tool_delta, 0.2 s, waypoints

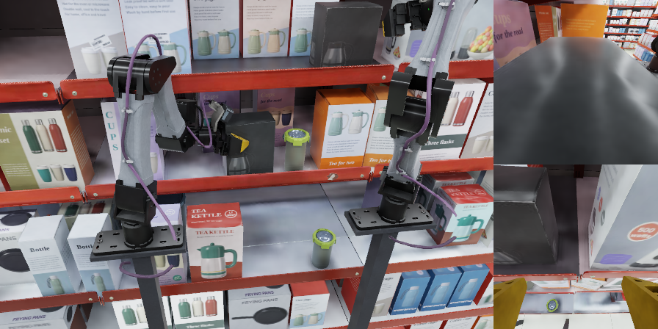R 387 187 888, -9 52 85, 99 -5 14, 93. L -12 508 941, 95 16 26, 27 -2 -96, 71. Camera 607, 0 54 84, 100 -1 0

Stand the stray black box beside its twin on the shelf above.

R500500500500500500500 L542502494501511509459
